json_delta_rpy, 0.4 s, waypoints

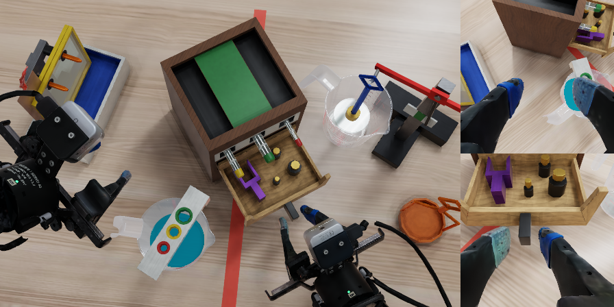R 280 -78 67, 75 53 -40, 58 -81 1, 26. L 285 144 215, 54 -45 -71, -64 -77 0, 46. Camera 132 -12 818, 28 4 -96, 13 -99 0

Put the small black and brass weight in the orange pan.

{"right": {"position": {"x": 5.8, "y": 1.8, "z": 35.3}, "rotation": {"roll": -2.8, "pitch": 3.5, "yaw": 1.6}, "grip": 0.28}, "left": {"position": {"x": -0.1, "y": 0.0, "z": -0.2}, "rotation": {"roll": 0.1, "pitch": 0.0, "yaw": 0.0}, "grip": 0.50}}
